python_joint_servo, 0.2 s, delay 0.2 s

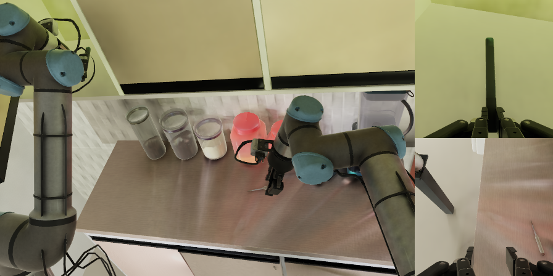R joints 103 -87 85 -91 -69 99, 458 -37 307, -4 35 -93, 100 9 -1, 46. L joints 86 -74 29 -73 -81 -196, 616 514 619, 48 12 -87, 24 -97 0, 14. Camera -128 -186 1160, 64 31 -71, 21 -95 -23
right.servo_j([1.804, -1.519, 1.485, -1.585, -1.208, 1.728])
right.gripper.move(0.046)
left.servo_j([1.503, -1.292, 0.498, -1.276, -1.416, -3.414])
left.gripper.move(0.014)

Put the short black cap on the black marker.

left.servo_j([1.508, -1.276, 0.483, -1.260, -1.422, -3.409])
left.gripper.move(0.000)
